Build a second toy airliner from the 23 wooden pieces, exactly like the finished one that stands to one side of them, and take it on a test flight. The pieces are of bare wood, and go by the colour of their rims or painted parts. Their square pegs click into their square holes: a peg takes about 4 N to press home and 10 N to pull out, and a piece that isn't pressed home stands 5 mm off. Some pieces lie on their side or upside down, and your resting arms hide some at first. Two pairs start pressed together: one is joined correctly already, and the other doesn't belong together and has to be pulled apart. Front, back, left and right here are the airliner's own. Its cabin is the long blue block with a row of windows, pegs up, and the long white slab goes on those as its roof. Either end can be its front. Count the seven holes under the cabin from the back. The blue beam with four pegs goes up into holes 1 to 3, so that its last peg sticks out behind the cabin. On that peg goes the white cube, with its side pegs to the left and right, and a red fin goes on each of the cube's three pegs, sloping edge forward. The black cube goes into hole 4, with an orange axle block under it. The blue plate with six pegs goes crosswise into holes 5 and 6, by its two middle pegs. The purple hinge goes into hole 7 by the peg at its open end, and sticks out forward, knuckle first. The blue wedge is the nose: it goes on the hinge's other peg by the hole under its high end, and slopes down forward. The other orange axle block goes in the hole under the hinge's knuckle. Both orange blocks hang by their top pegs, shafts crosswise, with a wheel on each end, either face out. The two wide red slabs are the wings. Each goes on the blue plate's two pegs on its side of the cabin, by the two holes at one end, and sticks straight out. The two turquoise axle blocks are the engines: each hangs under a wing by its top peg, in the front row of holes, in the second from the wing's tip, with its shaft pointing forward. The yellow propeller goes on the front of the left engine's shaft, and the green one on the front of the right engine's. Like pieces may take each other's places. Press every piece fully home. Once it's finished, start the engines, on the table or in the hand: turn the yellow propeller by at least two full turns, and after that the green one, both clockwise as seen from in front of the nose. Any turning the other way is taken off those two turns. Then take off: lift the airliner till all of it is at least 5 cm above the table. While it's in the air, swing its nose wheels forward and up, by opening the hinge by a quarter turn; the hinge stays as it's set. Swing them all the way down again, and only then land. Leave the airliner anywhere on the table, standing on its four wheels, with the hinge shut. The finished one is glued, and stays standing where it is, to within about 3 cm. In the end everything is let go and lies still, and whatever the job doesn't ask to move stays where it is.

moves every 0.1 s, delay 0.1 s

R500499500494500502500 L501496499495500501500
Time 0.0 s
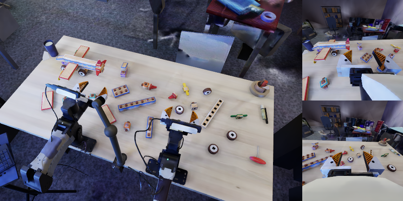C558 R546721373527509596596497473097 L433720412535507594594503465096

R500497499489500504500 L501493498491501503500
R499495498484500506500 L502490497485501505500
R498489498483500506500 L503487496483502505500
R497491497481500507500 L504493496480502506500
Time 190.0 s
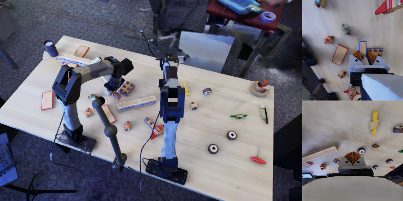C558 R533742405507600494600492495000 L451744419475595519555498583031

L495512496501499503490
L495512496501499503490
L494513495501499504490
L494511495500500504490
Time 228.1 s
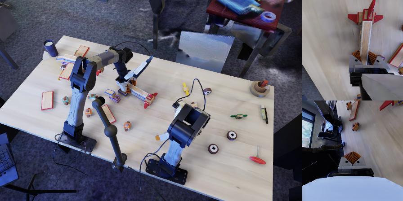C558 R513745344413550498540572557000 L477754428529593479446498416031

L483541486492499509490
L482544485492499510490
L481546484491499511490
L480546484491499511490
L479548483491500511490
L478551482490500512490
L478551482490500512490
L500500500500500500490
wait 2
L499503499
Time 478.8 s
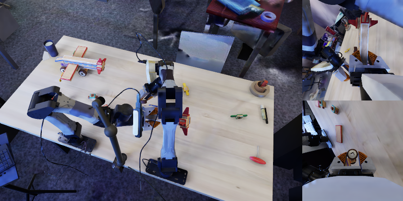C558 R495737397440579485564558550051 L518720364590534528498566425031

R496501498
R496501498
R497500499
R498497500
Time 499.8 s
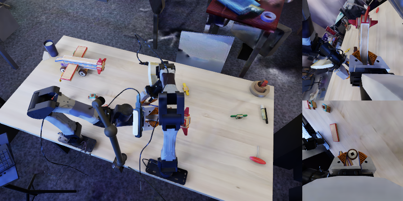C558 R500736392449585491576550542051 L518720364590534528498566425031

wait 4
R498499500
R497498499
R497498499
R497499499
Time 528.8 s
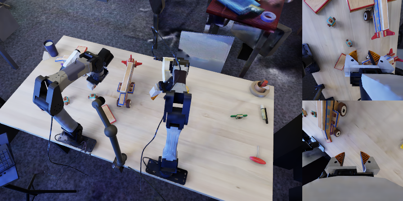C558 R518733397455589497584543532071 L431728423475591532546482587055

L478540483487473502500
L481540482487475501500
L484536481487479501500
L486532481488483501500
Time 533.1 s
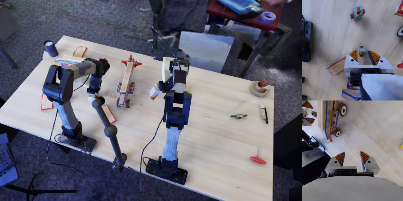C558 R518733397455589497584543532071 L419753417466594501500498600056

L497516503
L498514503
L498511503
L499509503
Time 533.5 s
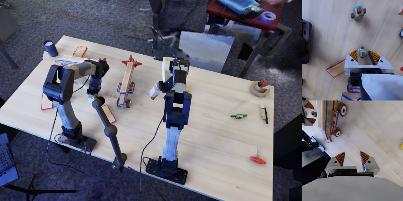C558 R518733397455589497584543532071 L418756417466594501500498600056

L499508502
L499508502
L499507501
L499506501
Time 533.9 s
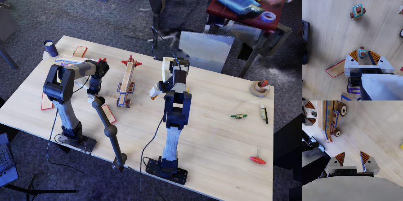C558 R518733397455589497584543532071 L418757417466594501500499600056

L499503501
hold
hold
hold
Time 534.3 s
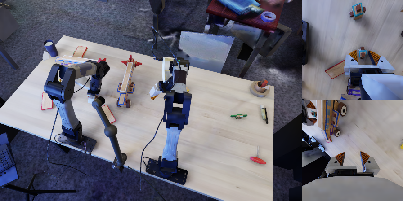C558 R518733397455589497584543532071 L418758417466594501500499600056

hold
L500500500500500501460
L500500500500500500460
L500500500500500500461
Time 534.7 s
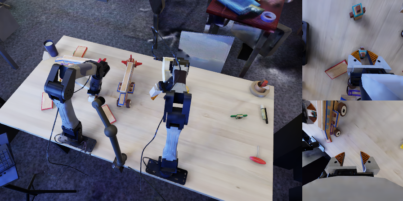C558 R518733397455589497584543532071 L418758417466594501500499600035

L500499500500500500469
L500499500500500500469
L500499500500500500470
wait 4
R505498501 L503488502501501500490
R511495502501500500500 L505477503501502499490
R515497503 L514466507503506498490
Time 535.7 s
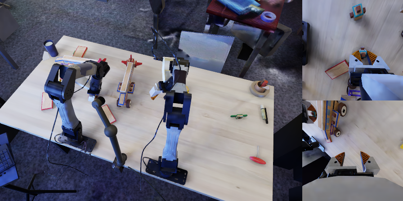C558 R518732397455589497584543532071 L417758417465594500500500600031

R519502502 L523458511506510497490
R519507500499500500500 L526458510506512496490
R518512499 L530458506506515496490
R518515499 L530459503505516497490
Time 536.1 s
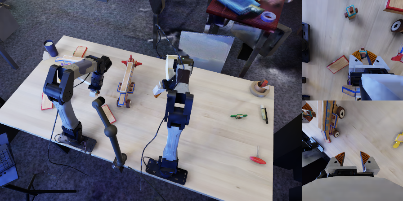C558 R523731399456590501585542533071 L423748421467594507508496600031

R518516499497500500500 L531460501505516497490
R519517500497500499500 L534459500505518496490
R521517500 L534459499505519496490
R519516501 L530464498504517496490
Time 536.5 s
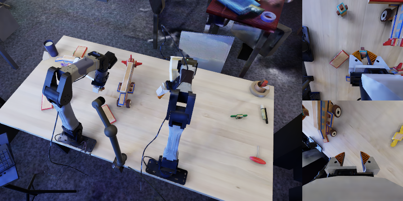C558 R527734399455589500585543532071 L432738422471595516525491597031

R522517501 L532465496503519496490
R524519501498500497500 L535466494503521496490
R520517501498500497500 L531471494503518496490
R525521501497500496500 L532472492503519496490
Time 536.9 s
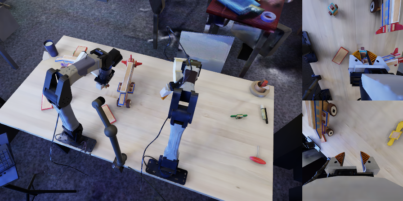C558 R532737399455589500585543531071 L441730421476594523542489590031

R529525502497500496500 L533472491503520496490
R535529502494502493500 L539472490503523496490
R538531501492505490500 L542473489503524495490
R532532500490507488500 L542477488502525496490
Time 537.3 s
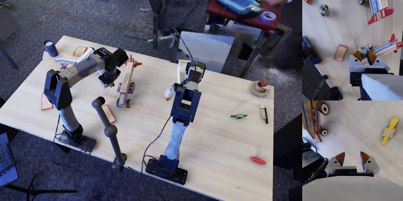C558 R539742400458591498587541528071 L451725419481594528559488580031

R525533499490509487500 L542481487502525496490
R518525498492507490500 L543485486501526497490
R512518497494505493500 L544490486501526497490
R508514495495502496500 L545494487500526498490
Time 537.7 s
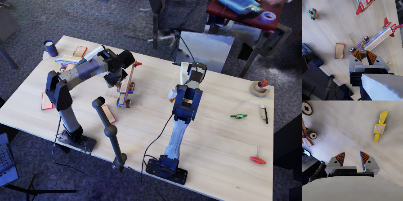C558 R545748402466594496592534520071 L462720415489594533577487563031

R505512494495501497500 L547499487500526498490
R504512494495501498500 L548502488500526499490
R504512494495501498500 L548504487500526498490
R503511495496501499500 L548505487501525497490
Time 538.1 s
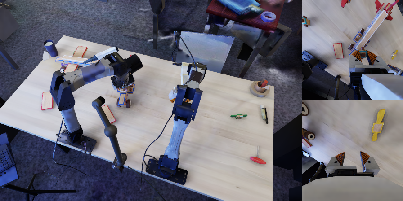C558 R547749401468595495593532518071 L472722410493594534590492542031

R502507496497500499500 L548507487501524497490
R500504497 L548510487501524497490
R499501497 L547513487500523498490
R499501498 L545515487500523497490
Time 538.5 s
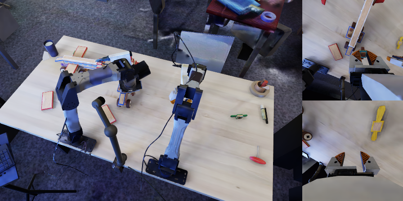C558 R547751401470595493594531517071 L482726406498594534598495520031

L544516486501522497490
L543518485501521497490
L540524484500521498490
L537529484500520499490
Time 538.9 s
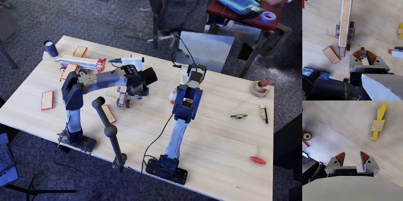C558 R547751400470595492593531517071 L492732402503594534600497499031

L535530484499519499490
L534530484500518498490
L533530484500518497490
L526521488500513496490
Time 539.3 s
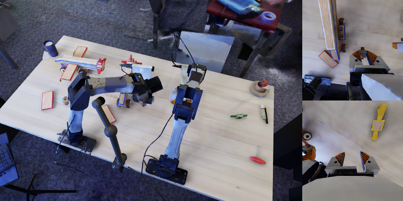C558 R547751400470595492593531517071 L498742398504594533598502482031

L524520490499511496490
L523519492499509495490
L522521490499509496490
L519517490499507496490
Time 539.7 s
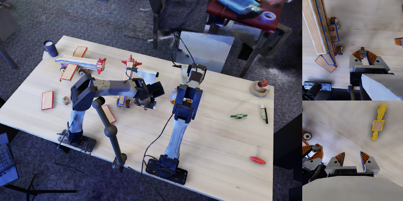C558 R547751400470595492593531517071 L501748396506594533596503473031

L517514491499506496490
L516511493499504495490
L515512494499503495490
L514513494499503495490
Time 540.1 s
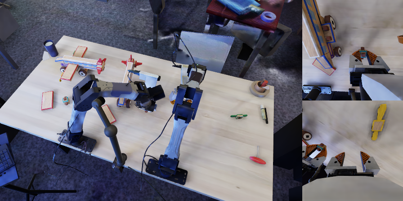C558 R547751400470595492593531517071 L503752395507594533595504470031

L513512493499503496490
L513511493499503496490
L514511493499503495490
L513509493499503495490
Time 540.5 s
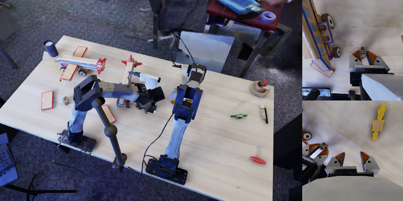C558 R547751400470595492593531517071 L503756395507594533595504469031

L513507494498503496490
L514503494498503496490
L514502494499502496490
L514500494499502495490
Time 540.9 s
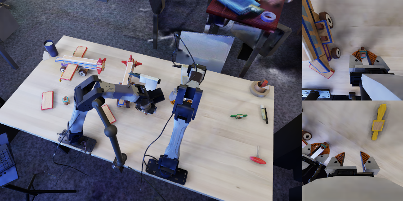C558 R547751400470595492593531517071 L502758395507594533595504469031

L514499495499502495490
L512500495499502496490
L508500497499501497490
L505500498
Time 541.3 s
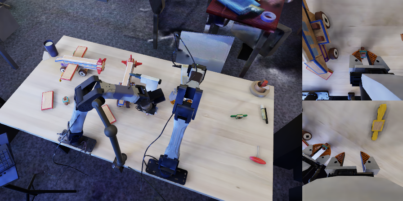C558 R547751400470595492593531517071 L505758394510594532595501467031

L503499500
hold
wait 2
L500499501500500500521
L500499501500500500521
